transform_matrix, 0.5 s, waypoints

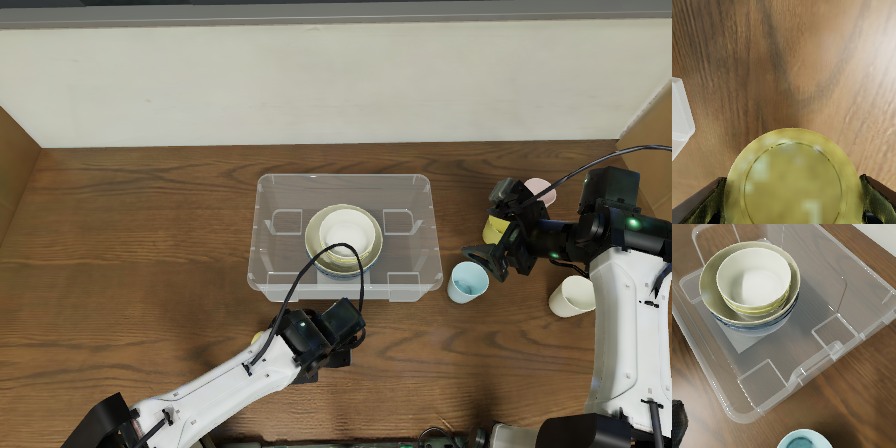R 334 -238 287, 46 60 -65, 79 -61 0, 92. L 187 90 97, 24 17 -96, -97 -2 -24, 61. Camera 21 20 883, 49 -2 -87, -3 -100 1
right matrix: 0.396 0.792 0.464 0.334 0.515 -0.610 0.602 -0.238 0.761 0.000 -0.649 0.287; gripper: 0.092
left matrix: 0.064 -0.970 0.235 0.187 -0.985 -0.024 0.168 0.090 -0.158 -0.243 -0.957 0.097; gripper: 0.061

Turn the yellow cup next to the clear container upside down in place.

right matrix: 0.395 0.792 0.465 0.334 0.515 -0.610 0.602 -0.238 0.761 0.002 -0.649 0.287; gripper: 0.093
left matrix: 0.226 -0.938 0.264 0.191 -0.948 -0.274 -0.162 0.088 0.225 -0.213 -0.951 0.096; gripper: 0.057
